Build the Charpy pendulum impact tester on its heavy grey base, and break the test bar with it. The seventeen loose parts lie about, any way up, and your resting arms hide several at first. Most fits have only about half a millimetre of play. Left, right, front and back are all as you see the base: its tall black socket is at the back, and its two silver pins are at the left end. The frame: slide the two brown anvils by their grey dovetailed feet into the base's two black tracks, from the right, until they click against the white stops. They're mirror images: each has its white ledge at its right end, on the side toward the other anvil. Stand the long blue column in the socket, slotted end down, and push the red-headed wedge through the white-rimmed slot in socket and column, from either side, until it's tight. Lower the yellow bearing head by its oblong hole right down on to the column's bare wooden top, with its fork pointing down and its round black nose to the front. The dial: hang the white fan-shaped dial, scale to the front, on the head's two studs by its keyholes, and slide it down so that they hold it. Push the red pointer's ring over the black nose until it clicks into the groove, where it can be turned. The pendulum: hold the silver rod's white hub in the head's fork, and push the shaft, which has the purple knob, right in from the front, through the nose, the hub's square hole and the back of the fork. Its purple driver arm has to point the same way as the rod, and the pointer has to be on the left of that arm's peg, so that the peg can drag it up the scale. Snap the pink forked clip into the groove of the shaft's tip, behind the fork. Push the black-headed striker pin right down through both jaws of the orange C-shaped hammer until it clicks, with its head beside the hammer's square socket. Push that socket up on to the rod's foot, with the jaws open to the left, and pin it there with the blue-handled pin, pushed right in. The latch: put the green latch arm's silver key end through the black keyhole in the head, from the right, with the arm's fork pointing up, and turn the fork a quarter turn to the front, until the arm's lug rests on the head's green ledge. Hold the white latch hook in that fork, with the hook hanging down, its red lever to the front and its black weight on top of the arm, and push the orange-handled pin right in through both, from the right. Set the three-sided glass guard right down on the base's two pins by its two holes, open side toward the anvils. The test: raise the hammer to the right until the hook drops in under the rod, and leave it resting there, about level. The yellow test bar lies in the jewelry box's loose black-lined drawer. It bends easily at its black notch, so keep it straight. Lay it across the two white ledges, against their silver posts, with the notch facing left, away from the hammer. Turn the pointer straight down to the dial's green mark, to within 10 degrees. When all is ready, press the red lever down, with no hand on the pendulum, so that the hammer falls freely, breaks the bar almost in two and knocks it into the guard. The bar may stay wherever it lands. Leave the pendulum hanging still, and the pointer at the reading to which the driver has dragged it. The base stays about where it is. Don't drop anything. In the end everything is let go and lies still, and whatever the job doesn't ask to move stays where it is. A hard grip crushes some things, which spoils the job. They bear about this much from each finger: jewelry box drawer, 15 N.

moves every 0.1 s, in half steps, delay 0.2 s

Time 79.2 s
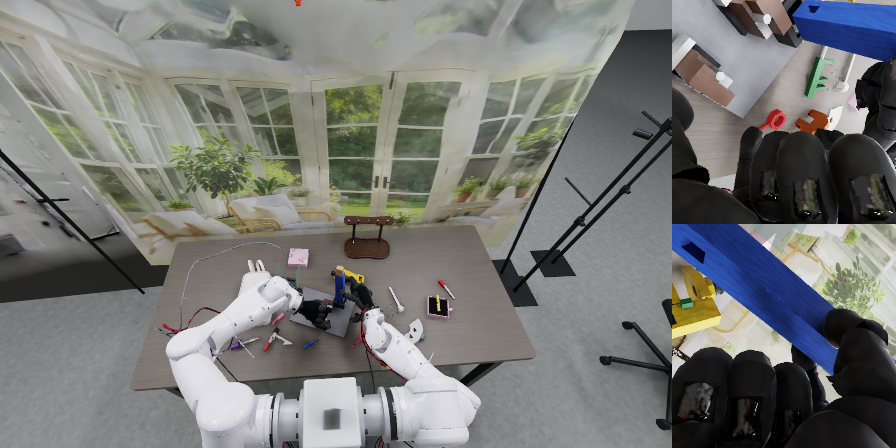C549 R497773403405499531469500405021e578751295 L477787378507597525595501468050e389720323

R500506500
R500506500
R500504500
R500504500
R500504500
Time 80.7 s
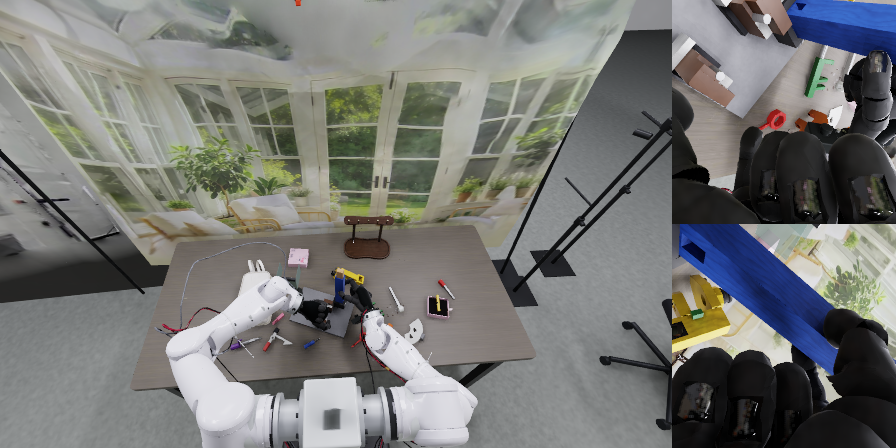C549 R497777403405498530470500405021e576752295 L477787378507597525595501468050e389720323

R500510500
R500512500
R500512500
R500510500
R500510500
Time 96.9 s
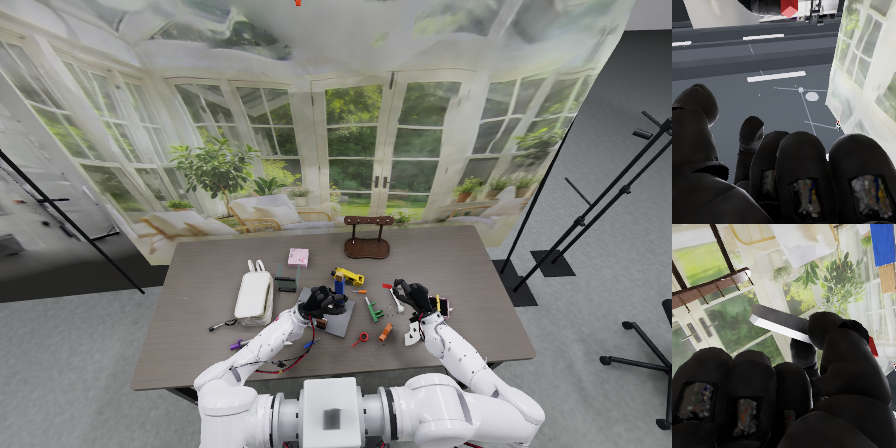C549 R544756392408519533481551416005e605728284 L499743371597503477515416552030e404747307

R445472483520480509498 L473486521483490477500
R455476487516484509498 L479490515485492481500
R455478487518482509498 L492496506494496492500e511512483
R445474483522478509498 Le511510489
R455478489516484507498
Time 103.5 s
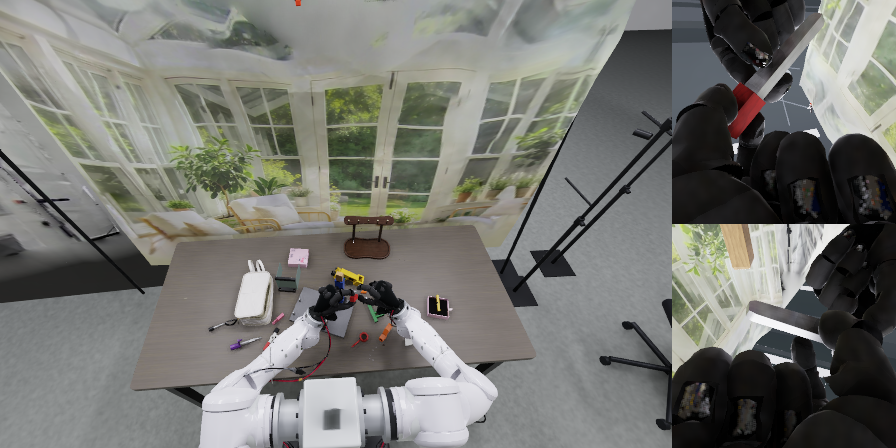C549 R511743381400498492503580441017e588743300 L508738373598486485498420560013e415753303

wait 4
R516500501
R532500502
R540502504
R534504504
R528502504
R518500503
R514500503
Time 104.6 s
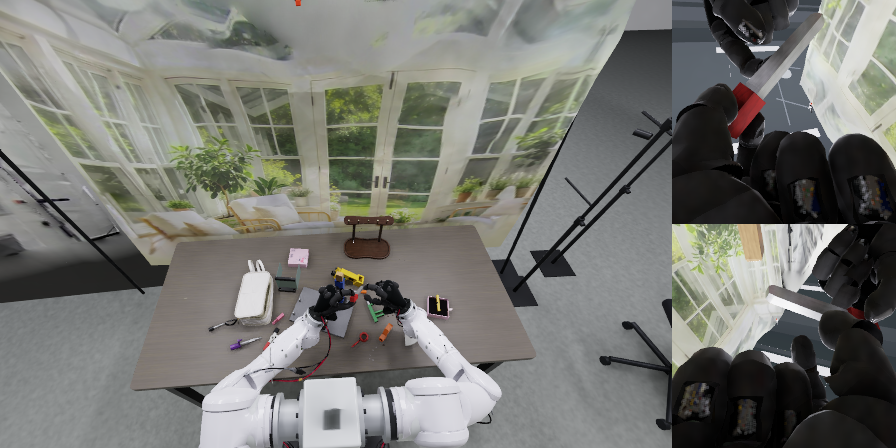C549 R517743381400498491503580440018e590742300 L508738373598486485498420560013e415753303

R514500501
R518500501
R518500501
R518500503
R514500503
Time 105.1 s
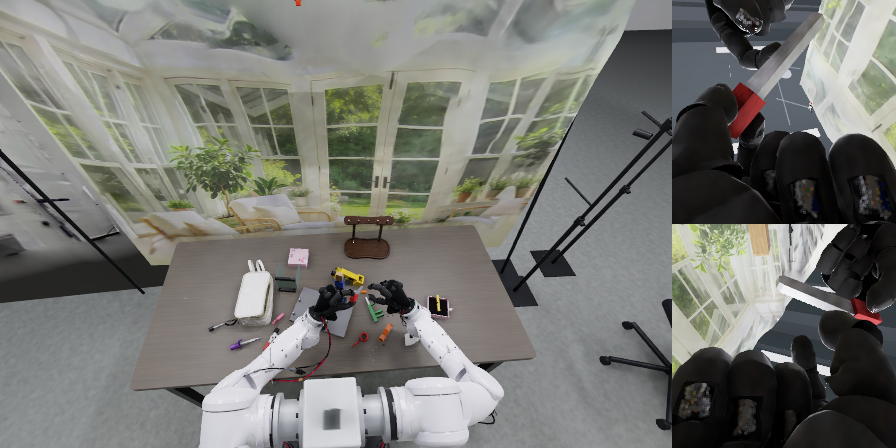C549 R521743381400498491503580441018e591741300 L508738373598486485498420560013e415753303

R508498500
hold
hold
hold
hold
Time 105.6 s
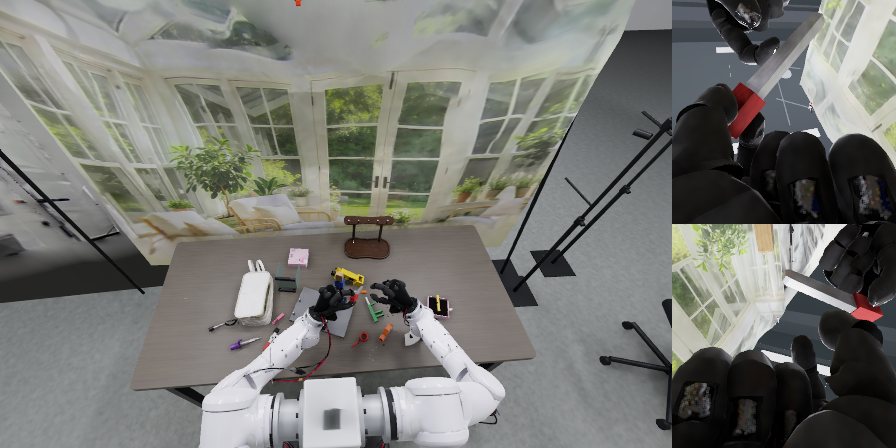C549 R523743382400498492503580441018e592739300 L508738373598486485498420560013e415753302

R514500507484502495540 L506510506497494516491
R525500513470506490540 L513520511494488530491
R531500512467506486537 L509522513494486534491
R531500510467506484519 L509522513496486534491
R529498512467506484509e555430485 L511524513496486536491
R528500510467506484500 L511526513494486536491
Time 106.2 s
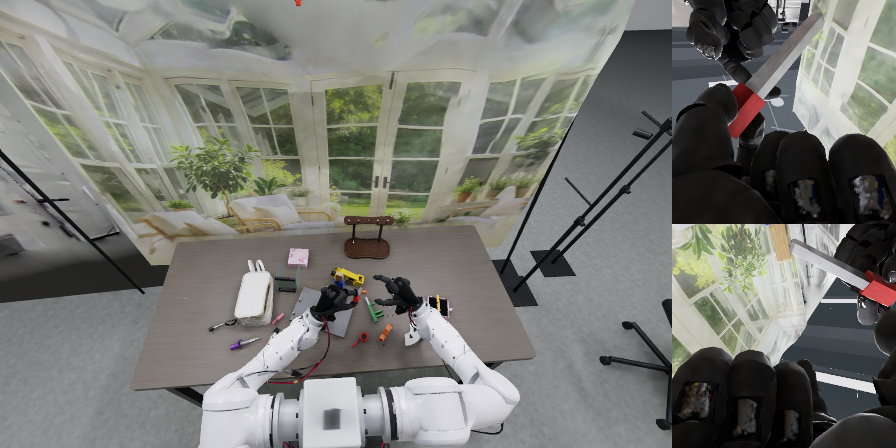C549 R528743385400503496505567426068e599733296 L511743375600506493509423563013e410752300

R520504509465506484500 L511528511494488534491
R517504511467506484500 L511530511496488534491
R514508509467506484500 L513532511496486536491
R511508511467506486500 L515532511494486536491
R507508512467506486500 L518532509494488534491
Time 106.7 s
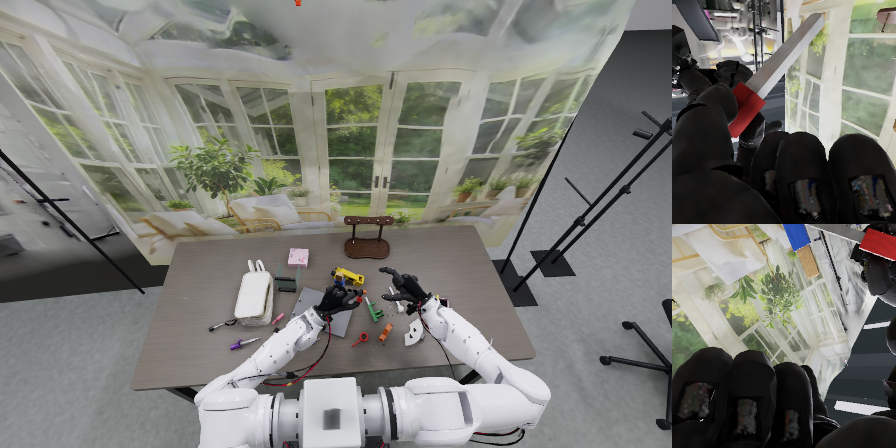C549 R535744389401515500506539408072e610717293 L514751378593537504525432569013e406751299

R507508512467506486500 L517534511496488534491
R505508512467506486500 L517536511496488536491
R503508514467506486500 L517536511496488536491
R499508516467506486500 L517536511496488534491
R499506516469508486500 L520538509494486534491
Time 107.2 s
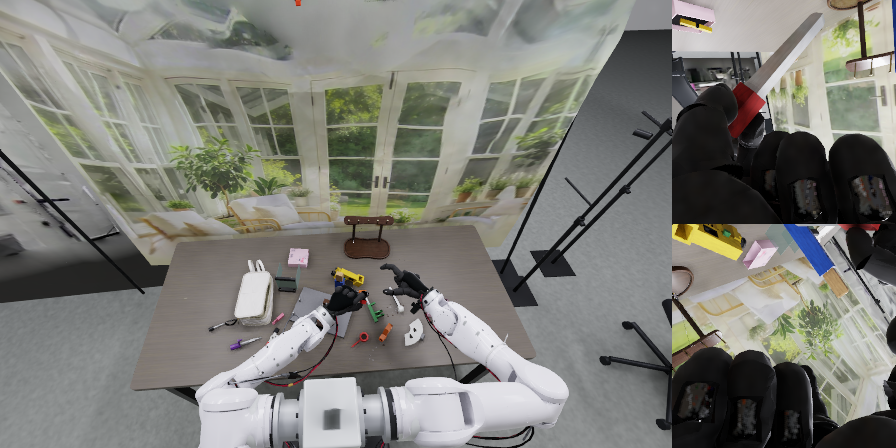C549 R537747392403525500503511401072e613707292 L518760381577563511535444575013e406750301

R497506516469508486500 L520540509494486534491
R495508516467506486500 L522540509494488534491
R491506520469506488500 L519544513494488536491
R489506519469508488500 L519544513496488536491
R487508519469508488500 L521546513496488534491
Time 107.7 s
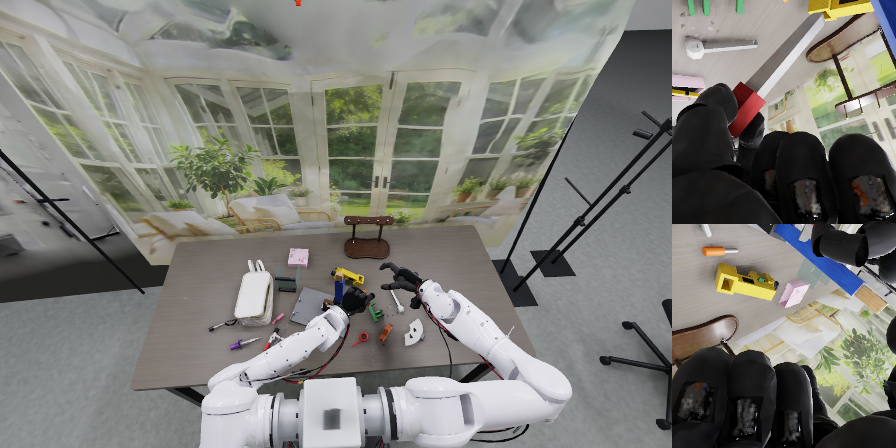C549 R537752396407538497495479402073e614704293 L522771384552584515541461582013e413750307

R485508519469506490500 L521550511494488534491
R483512521469506490500 L519552513494486536491
R481514523469508488500 L519552513496486536491
R479514523469508488500 L519554513494488536491
R477516523469506488500 L517558513494488536491
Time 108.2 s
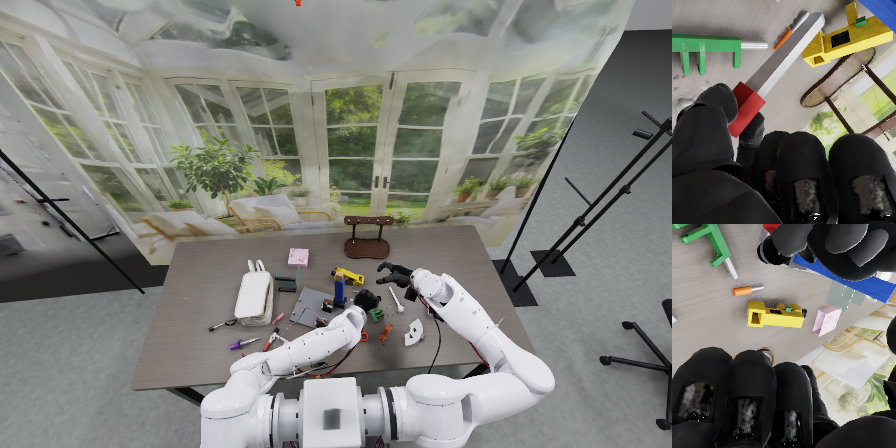C549 R535757400412547489483449416073e609711303 L527785387518597515540479589013e429749315

R475520523469506488500 L515560515496486538491
R471520522469508488500 L515564515494486538491
R469522520467508488500 L507564516494486534491
R467524520467508488500 L493564520496488534491
R463528522467508486500 L471548520497492520491
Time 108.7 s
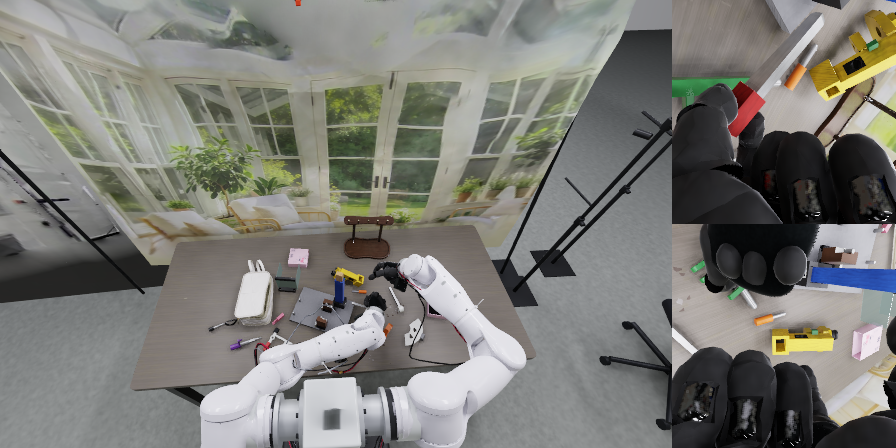C549 R530763404417552480470429436073e600716319 L531800390485598510533496594013e449745320

R459530522467506486500 L457528520500496508491
R459530520469506488500 L465514514
R465526518475506489500 L486504505
R473522515480504491500
R483510509490502495500
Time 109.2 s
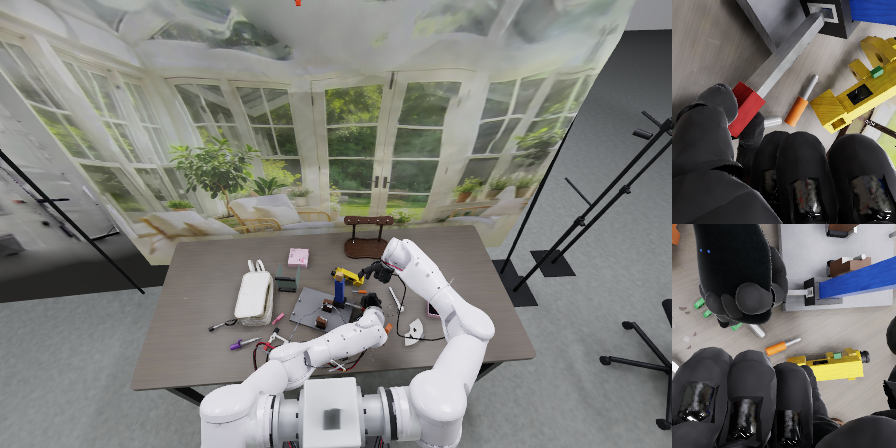C549 R522771407421553470459417462073e585714335 L525809394473596507529501596013e456743320

R488510507490502495500 L496502502
R488512507488504493500 L496502502
R486512507490502493500
R488508507492502496500
R490508507492502496500
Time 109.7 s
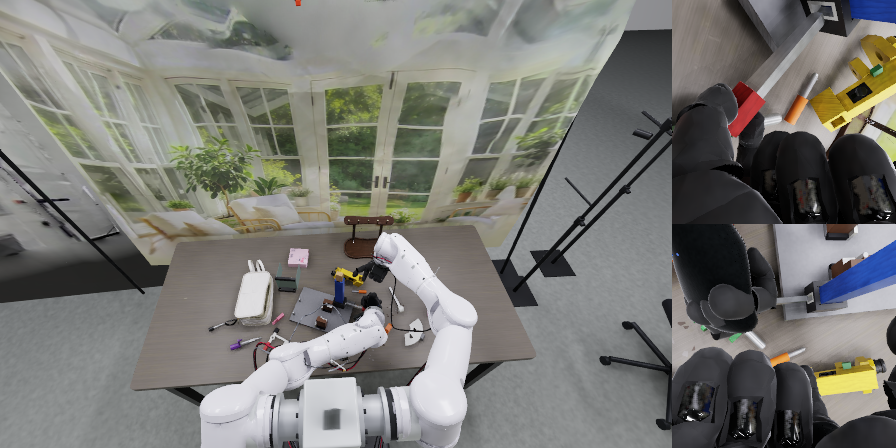C549 R518775409423553465454416473073e576712342 L526808394473596508529501596013e456743320

R490510505492502496500
R488510505492502496500
R494506504494500498500
R496500504
hold
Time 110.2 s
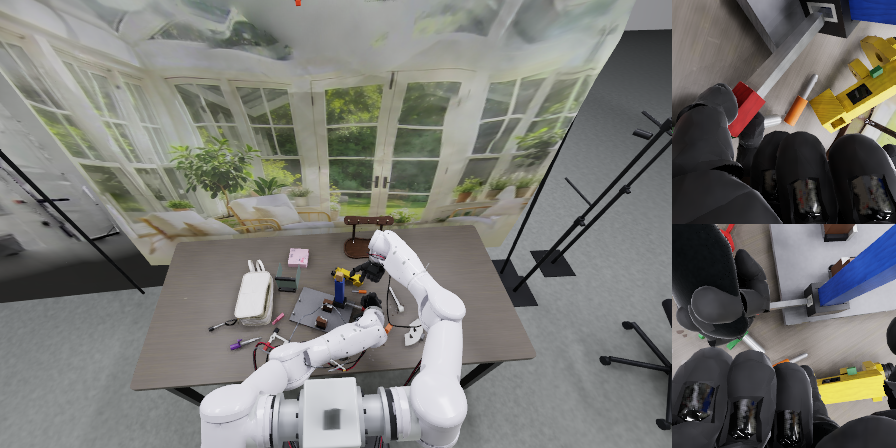C549 R515777410424553463451415480073e569711346 L525808394473596507529501596013e456743320

hold
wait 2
L498498500
L498498502498498502491
L496498502
L498496502
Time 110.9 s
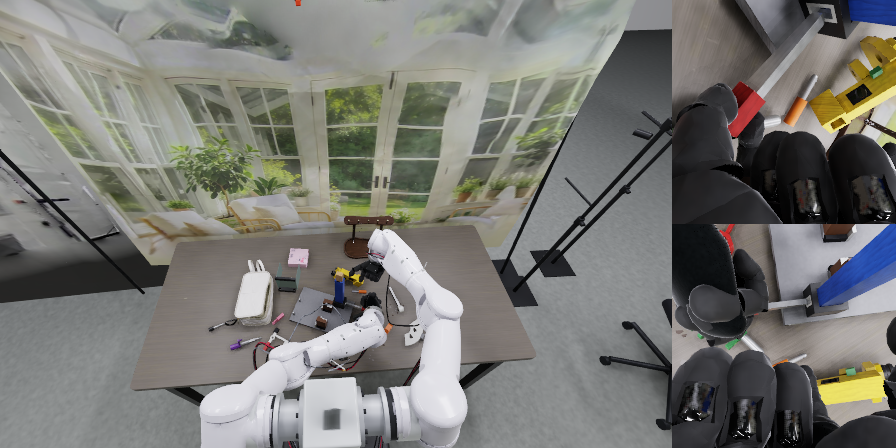C549 R515777410424553462451415480073e567710347 L525809394473596507529501596013e456743320

L498498502
L498498502
L496498502
L496498502
L496498502
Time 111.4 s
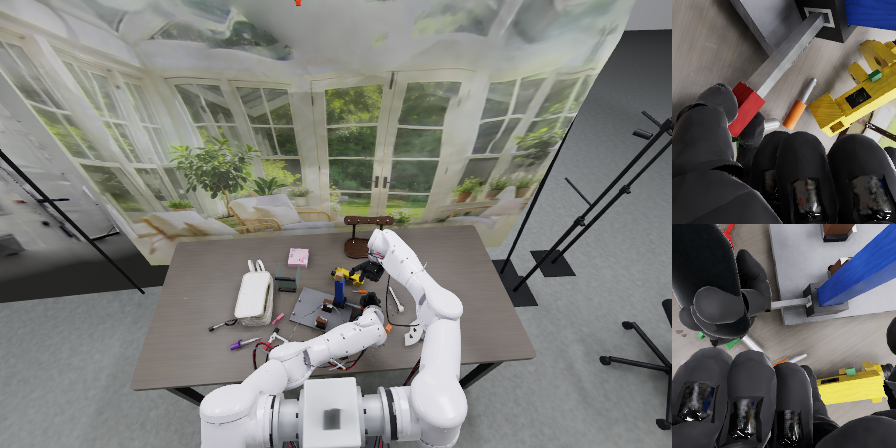C549 R515777410424553462451415480073e567710347 L524808394472596506528502596013e456742321

L496498502
L494498502
L492498504
L494498504
L496498502
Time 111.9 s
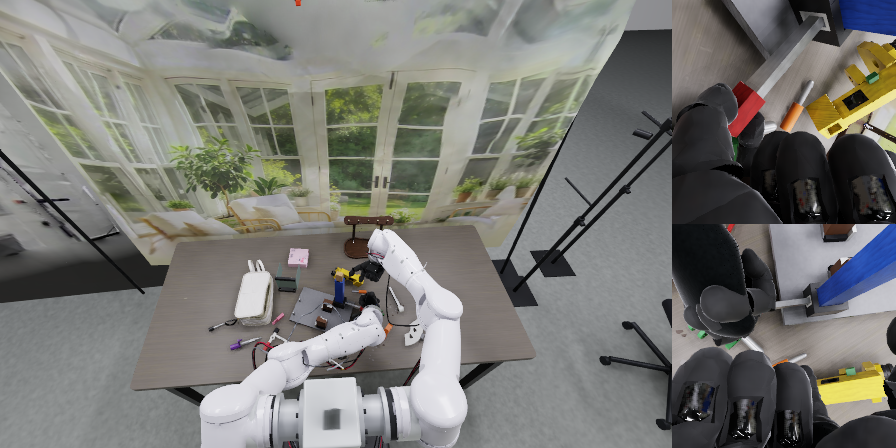C549 R515777410424553462451415480073e567710347 L523808395472596506528502596013e455743321

L498498502
L496498502e493494510
L496498502e491494510
L496498502
L498498502
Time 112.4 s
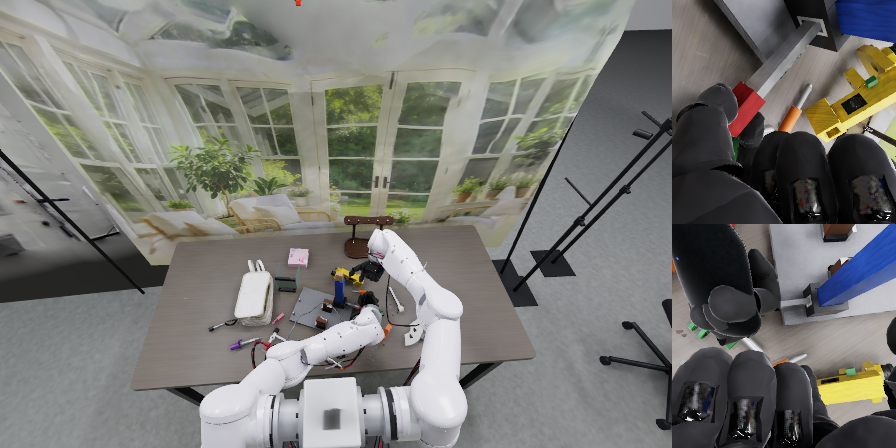C549 R515777410424553462451415480073e567710347 L522808395473596506528502596013e453742322

L498498502
L496498502
L494498502
L494498502
L496498502
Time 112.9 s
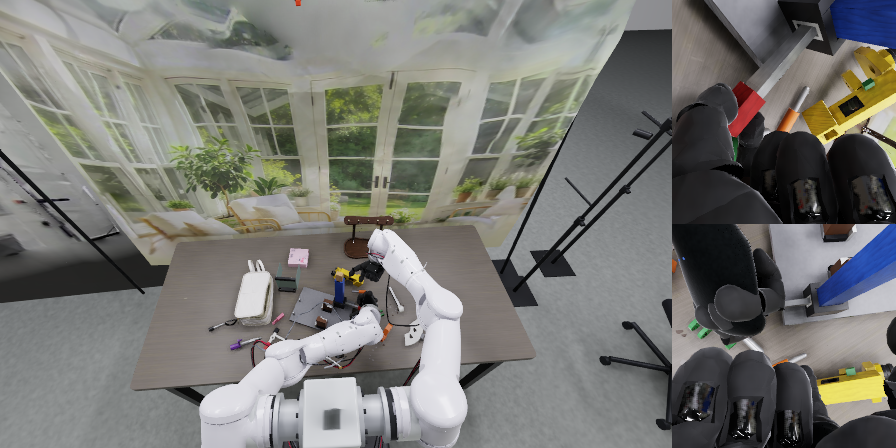C549 R515777410424553462451415480073e567710347 L521808395472596506528502596013e452742322

hold
L498498502
L496498502
L496498502
L496498502
L496498502
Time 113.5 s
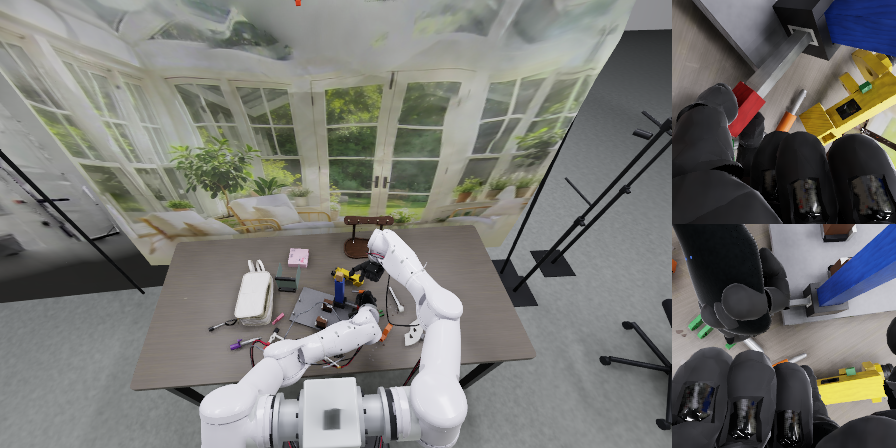C549 R515777410424553462451415480073e567710347 L520808396472596506528502596013e451742323

L494498504
L492498504
L490498503
L490498503
L492498504
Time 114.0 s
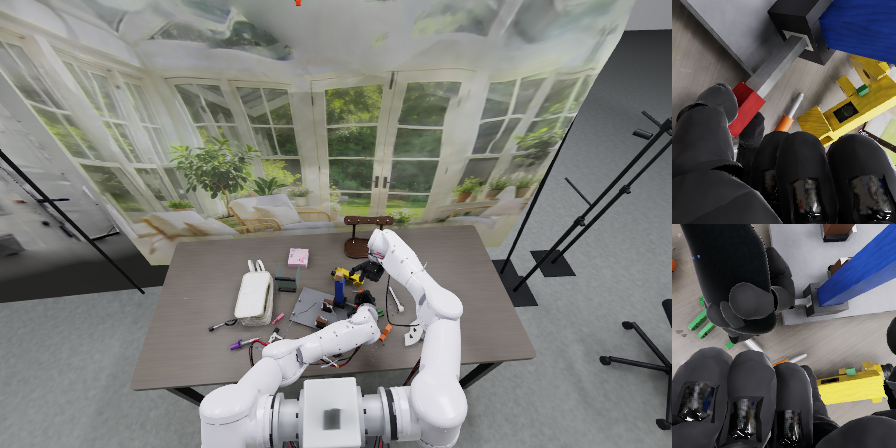C549 R515777410424553462451415480073e567710347 L519808396472596506528502596013e450743323

L492498504
L492498504
L490498503
L490498503
L490498505
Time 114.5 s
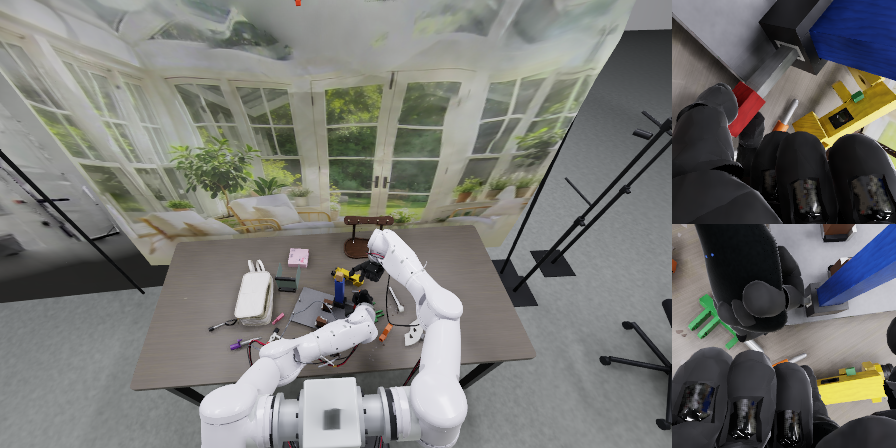C549 R515777410424553462451415480073e567710347 L516808397472596506528502596013e448743323

L492498504
L492498504
L492498504
L490498505
L490500505
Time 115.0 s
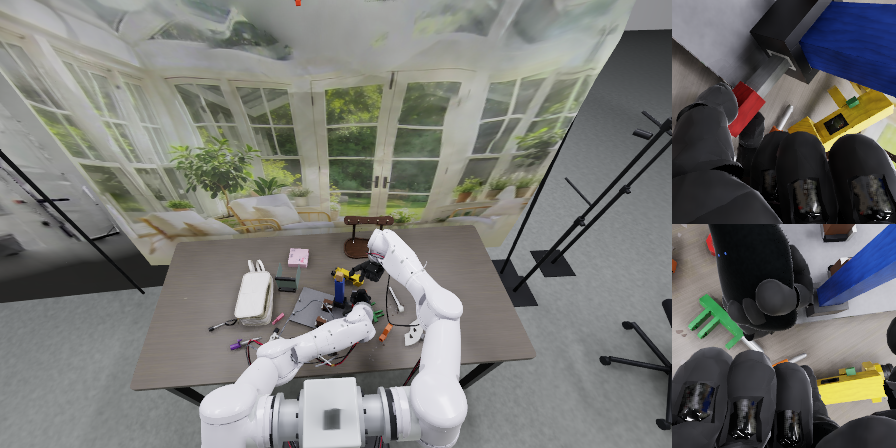C549 R515777410424553462451415480073e567710347 L514808398472596506528502596013e446743323

L490500503
L494500504
L494500504
L496500502
L496500502
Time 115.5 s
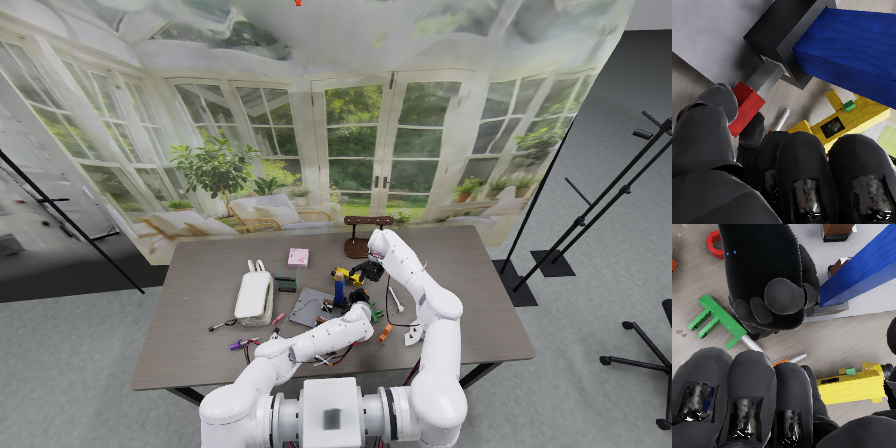C549 R515777410424553462451415480073e567710347 L513808398472596506528502596013e444743324

L496500502
L496500502
L496500502
L496500502
L496500502
hold
hold
L500500500
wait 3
L500500500
L498500500
L496500502
L494500502
L494500502
L494500502
L494500502
L494500502
L494500502
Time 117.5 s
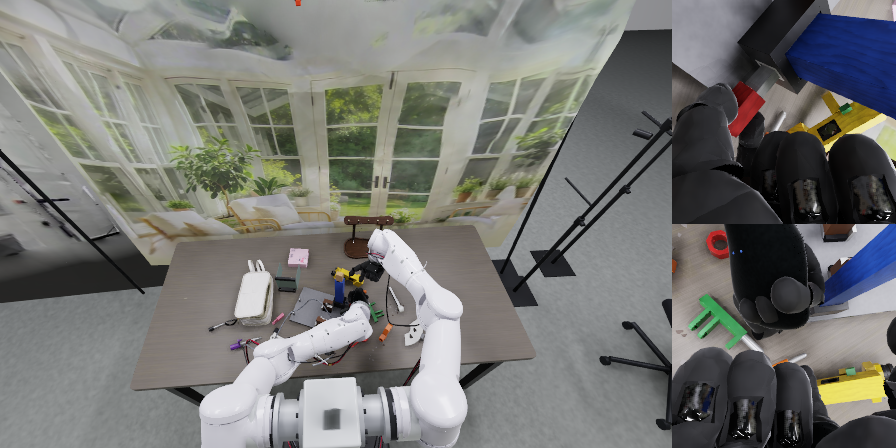C549 R515777410424553462451415480073e567710347 L512807398472596506528502596013e443743324

L492500502
L492502502
L494502502
L494502502498500500491
L492502502
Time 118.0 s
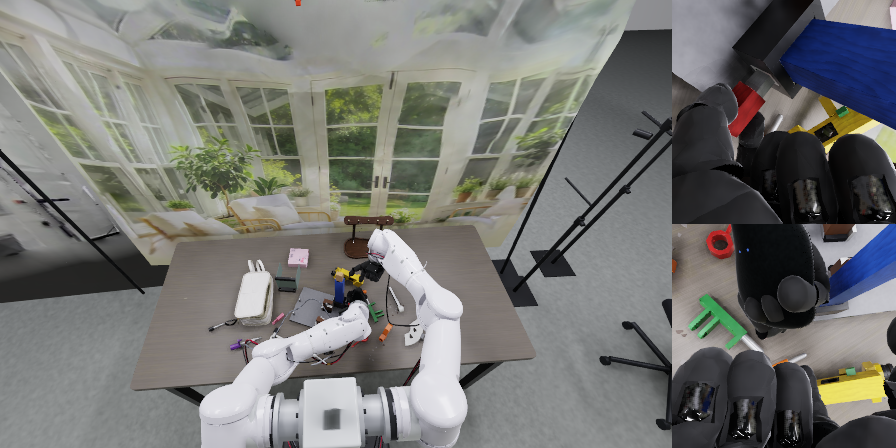C549 R515777410424553462451415480073e567710347 L511807399472596507528502596013e442743324

L492502502
L494502502
L500500500
hold
hold
hold
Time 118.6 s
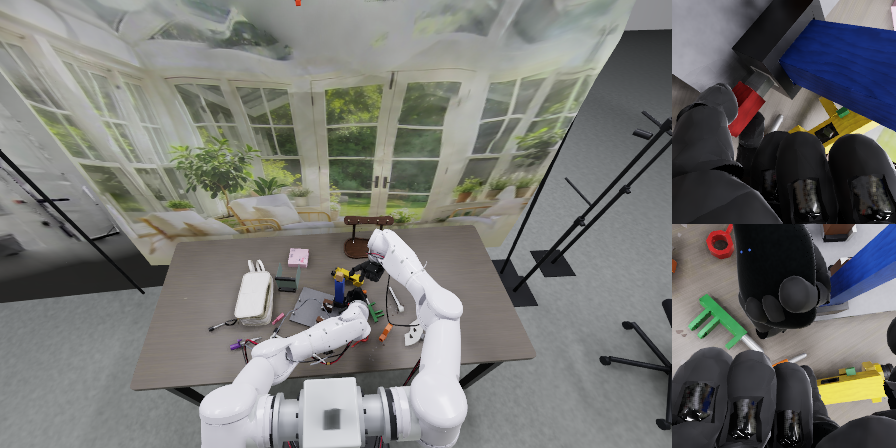C549 R515777410424553462451415480073e567710347 L511807399472596506529502596013e442743324

hold
L500500500500500500517
L500500500500500500517
L500500500500500500512
L506498498
L506498498
L506498498
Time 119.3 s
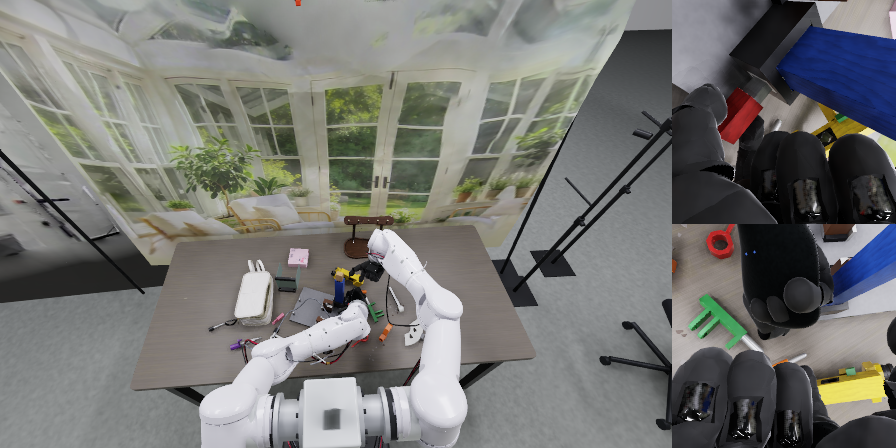C549 R515777410424553462451415480073e567710347 L510808399472596505528503596023e442743324

L504500498
hold
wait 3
R502508508514492497473 L506478498
R503518516528486494473 L512458497
R501522516532482494489 L517438487
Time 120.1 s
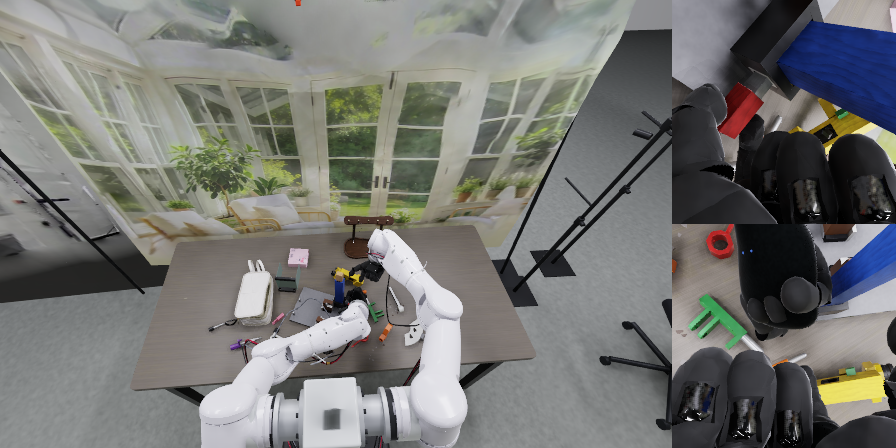C549 R515777410424553462451415480073e567710347 L510807399472596506528502596023e442743324

R501524514530482494500 L513434475
R502516508518488495500 L509454480
R502516508518490495500 L490476467
R503518516526486493500 L469488448
R502516508518488495500 L476494457498500500500
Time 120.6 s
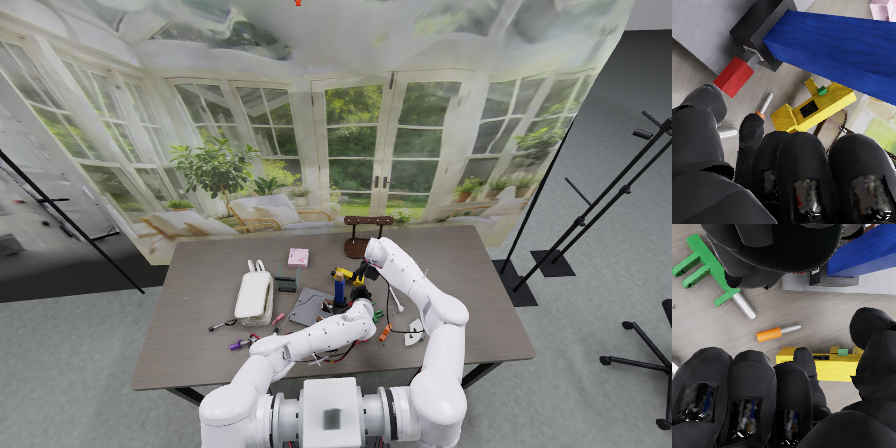C549 R515781415433567468450427452046e572715343 L513795394473596506528502596023e440742325

R502516506518488495500 L472494460
R503518514526486493500 L458488456498500498500
R504518508518490497500 L462494462
R504518506518490497500 L464482468
R503518516526486493500 L454470465
